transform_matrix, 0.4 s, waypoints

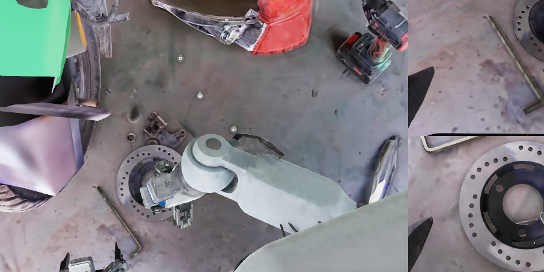R 255 109 72, 1 35 -94, 100 3 2, 101. L 211 283 101, 70 -11 -71, -15 -99 1, 100. Camera 117 67 1201, 21 -8 -97, -35 -94 0
right matrix: -0.034 0.999 0.009 0.255 0.938 0.029 0.346 0.109 0.345 0.020 -0.938 0.072; gripper: 0.101
left matrix: 0.700 -0.151 0.698 0.211 -0.103 -0.989 -0.110 0.283 0.707 0.005 -0.707 0.101; gripper: 0.100

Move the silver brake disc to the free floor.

right matrix: -0.035 0.999 0.000 0.251 0.939 0.033 0.343 0.120 0.342 0.012 -0.940 0.010; gripper: 0.072
left gripper: 0.101
